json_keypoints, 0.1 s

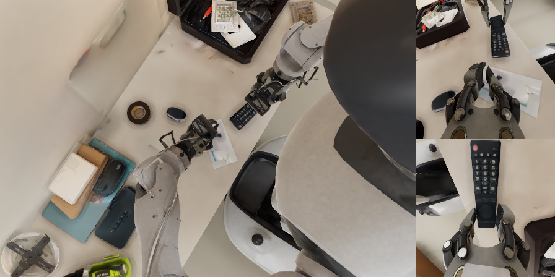R 207 -170 36, 10 36 -93, 96 -26 0, 44. L 288 -18 43, -19 -89 -41, -94 28 -17, 1. Camera 202 155 954, 9 -14 -99, -85 -52 0
{"right": {"points": [195.1, -213.3, 146.9, 176.2, -161.7, 35.5, 237.9, -178.5, 35.7]}, "left": {"points": [310.8, 88.8, 91.4, 277.8, -15.5, 41.0, 297.6, -21.4, 44.6]}}

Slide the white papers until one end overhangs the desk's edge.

{"right": {"points": [195.2, -213.4, 147.0, 197.5, -167.5, 35.7, 216.8, -172.8, 35.7]}, "left": {"points": [311.0, 88.6, 85.1, 276.3, -16.3, 37.3, 295.0, -22.3, 41.0]}}
